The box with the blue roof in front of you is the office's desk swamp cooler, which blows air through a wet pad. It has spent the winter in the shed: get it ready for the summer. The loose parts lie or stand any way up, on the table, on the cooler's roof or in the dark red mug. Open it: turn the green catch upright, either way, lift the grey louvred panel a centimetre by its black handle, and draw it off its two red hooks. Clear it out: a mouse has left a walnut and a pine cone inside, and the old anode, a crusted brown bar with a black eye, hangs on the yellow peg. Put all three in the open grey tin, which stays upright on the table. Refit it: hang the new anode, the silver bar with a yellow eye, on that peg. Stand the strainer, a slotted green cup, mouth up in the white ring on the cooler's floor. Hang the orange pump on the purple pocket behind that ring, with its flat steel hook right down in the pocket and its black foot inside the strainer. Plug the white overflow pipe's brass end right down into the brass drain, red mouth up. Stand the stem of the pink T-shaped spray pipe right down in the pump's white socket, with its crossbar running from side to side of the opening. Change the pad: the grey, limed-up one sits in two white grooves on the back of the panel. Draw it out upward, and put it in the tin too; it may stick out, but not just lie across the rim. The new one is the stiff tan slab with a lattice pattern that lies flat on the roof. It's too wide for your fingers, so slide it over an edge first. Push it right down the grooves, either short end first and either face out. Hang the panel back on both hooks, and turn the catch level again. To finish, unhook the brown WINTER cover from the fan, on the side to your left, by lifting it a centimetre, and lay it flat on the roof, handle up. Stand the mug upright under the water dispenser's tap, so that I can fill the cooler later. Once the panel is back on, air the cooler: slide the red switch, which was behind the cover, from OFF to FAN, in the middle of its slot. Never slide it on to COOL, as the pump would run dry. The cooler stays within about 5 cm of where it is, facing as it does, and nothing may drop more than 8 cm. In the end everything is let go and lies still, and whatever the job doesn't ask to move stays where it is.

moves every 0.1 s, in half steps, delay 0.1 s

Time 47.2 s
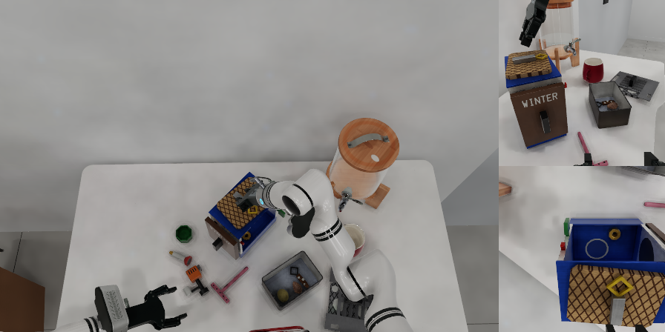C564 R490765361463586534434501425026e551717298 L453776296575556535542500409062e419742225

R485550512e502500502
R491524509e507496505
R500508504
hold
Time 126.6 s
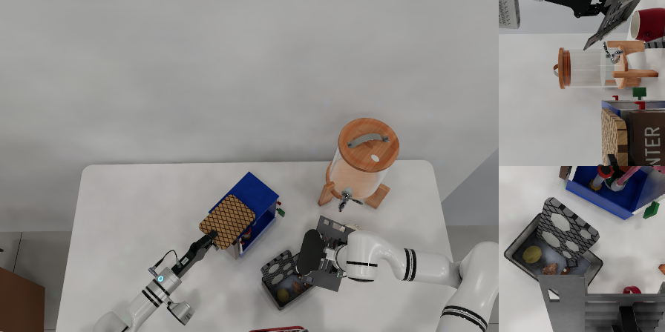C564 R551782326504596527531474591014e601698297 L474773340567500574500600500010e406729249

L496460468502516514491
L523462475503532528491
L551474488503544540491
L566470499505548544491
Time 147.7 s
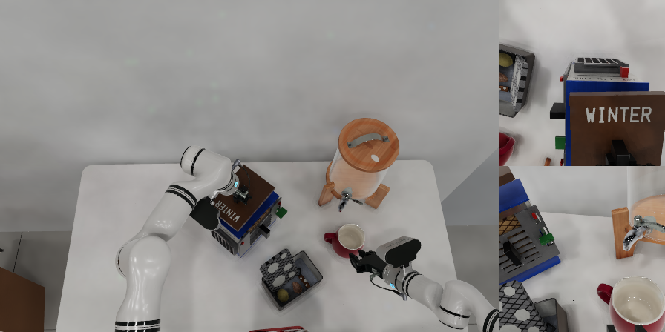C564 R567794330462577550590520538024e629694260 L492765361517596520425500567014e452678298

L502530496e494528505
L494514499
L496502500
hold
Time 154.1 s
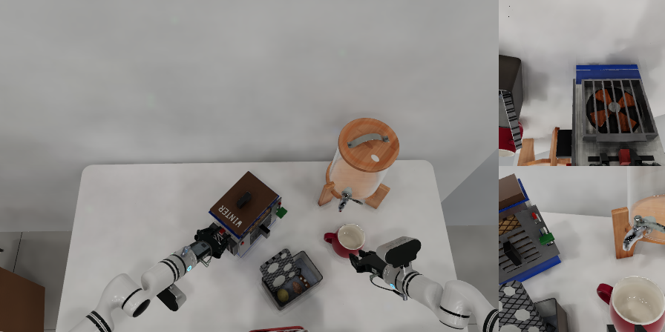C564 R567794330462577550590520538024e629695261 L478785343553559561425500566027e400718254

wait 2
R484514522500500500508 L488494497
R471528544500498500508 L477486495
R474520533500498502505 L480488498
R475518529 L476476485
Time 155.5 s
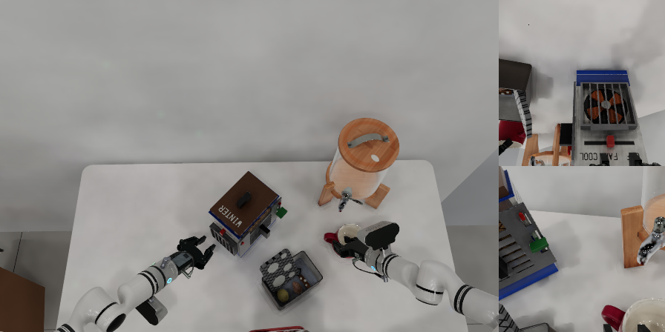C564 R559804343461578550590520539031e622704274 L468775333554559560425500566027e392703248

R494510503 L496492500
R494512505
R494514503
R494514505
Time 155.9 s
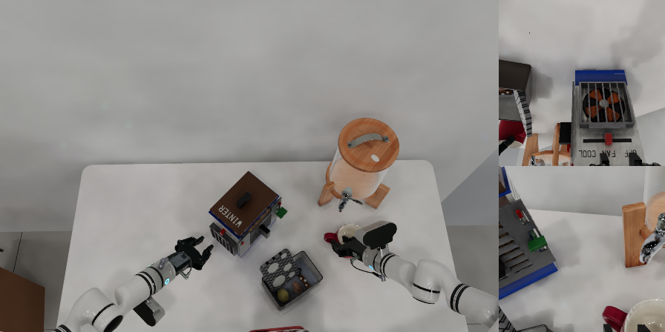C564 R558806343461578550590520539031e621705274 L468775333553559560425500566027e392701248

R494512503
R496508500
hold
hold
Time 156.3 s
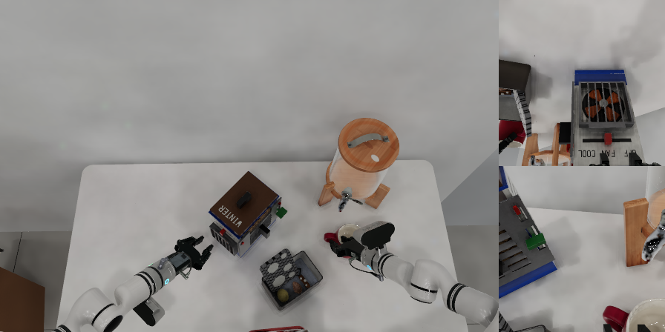C564 R558808344461578549590520539031e620707275 L468775333553559560425500566027e392701248

hold
hold
R500500500500500500468 Le499490508
R500500500500500500468 Le499490508
R500500500500500500481
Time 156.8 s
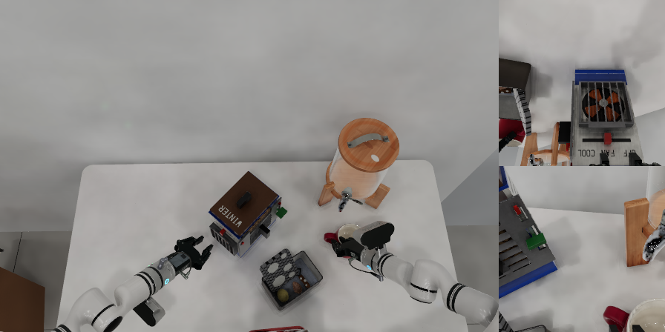C564 R558808344461578549590520539008e620707275 L468774333553559561425500566027e392700248

R500500500500500500493
R500500500500500500493
R500500500500500500493
R490486517500508500493
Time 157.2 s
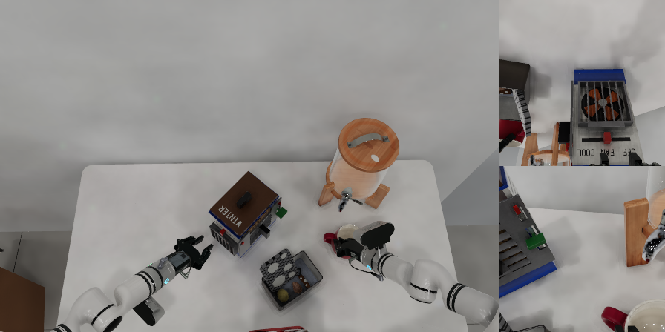C564 R558808344461578549590520539008e620708275 L468774333553559561425500566027e392700248

R482474534500516500493
R465476560502524500493
R452486576504528502493
R454494574502526502493
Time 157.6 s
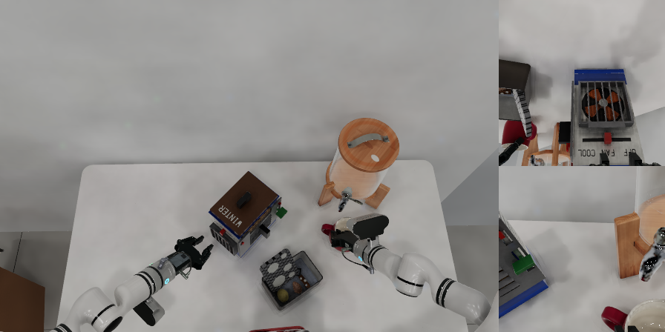C564 R555806352469578554595519526008e616711277 L468774333553559561425500566027e392700249

R464496569502526500493
R478504551502516500493e456542517
R482510532502506502493e470534505
R496510515
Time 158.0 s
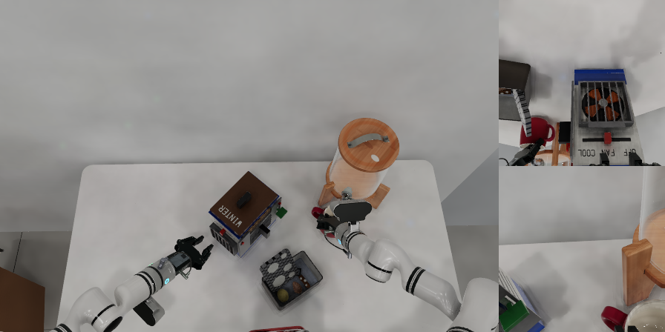C564 R549807363477578558597520512008e607721282 L468774333553559561425500566027e392700249

R499500506
hold
hold
R500498502500500500518 Le501492506
R500498502500500500518 Le501492506
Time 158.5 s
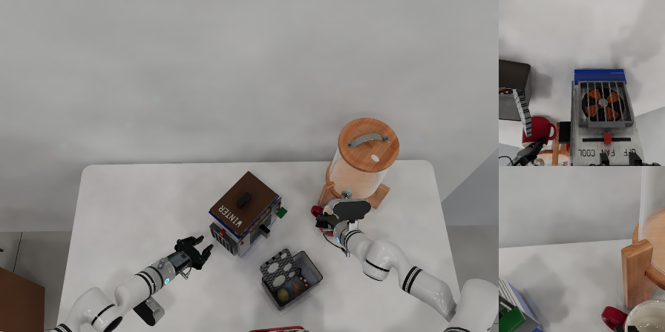C564 R548808364477578559597520512010e606722282 L468775333553559560425501566027e392699249

R500498504502500500515
hold
hold
hold
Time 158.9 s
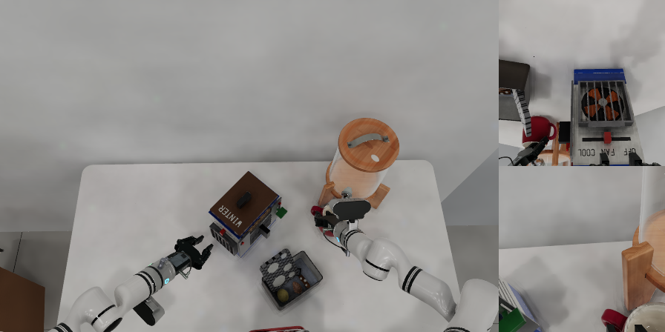C564 R548807364477577559597520512025e606722282 L468774333553559561425500566027e392699249

hold
R506480483
R512458466
R519440458
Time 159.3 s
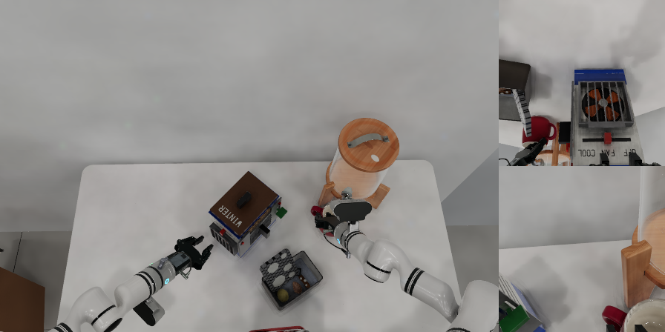C564 R549805362477577559597520512025e608721281 L468774333553559561425500566027e392699249

R525434451
R521442457
R518454466
R512476483e512494485
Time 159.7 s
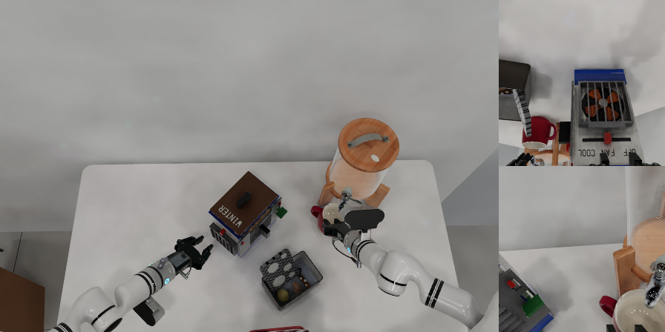C564 R552792352477577559597520512025e616715276 L468774333553559561425500566027e392699249

R506492495e503506492
hold
hold
hold
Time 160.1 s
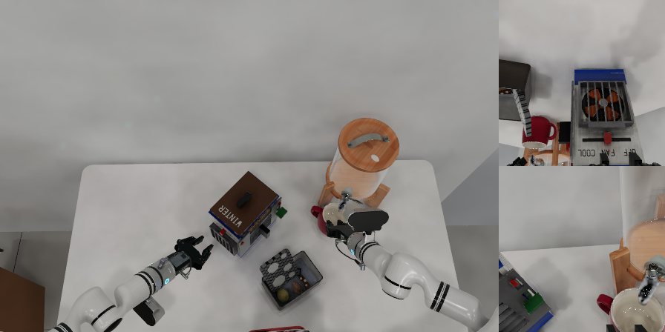C564 R553791352477577559597520511025e617714275 L468774333553559561425500566027e392699249

hold
hold
hold
hold
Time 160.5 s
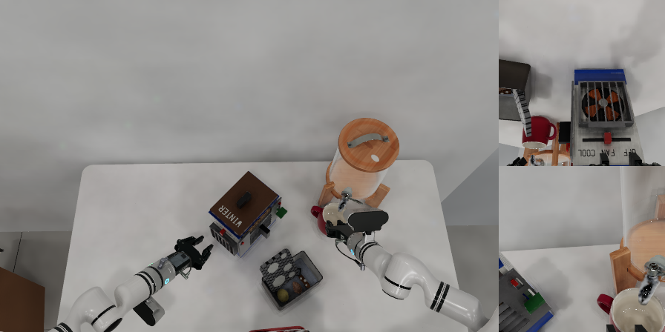C564 R553791352477577559597520512025e617714275 L468774333553559561425500566027e392699249

hold
hold
hold
hold
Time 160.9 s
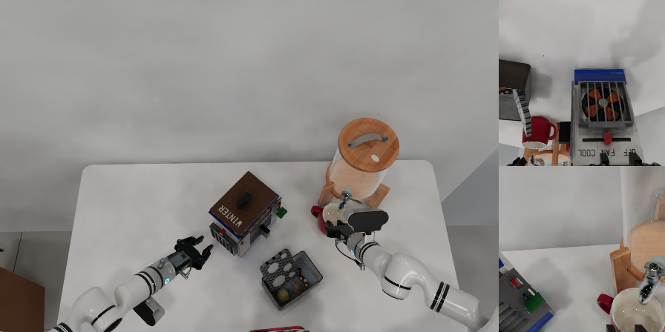C564 R553791352477577559597520512025e617714275 L468774333553559561425500566027e392699249

hold
hold
hold
hold
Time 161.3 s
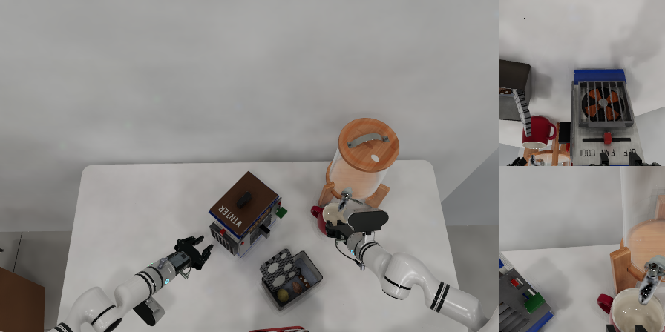C564 R553791352477577559597520512025e617714275 L468774333553559561425500566027e392699249

done
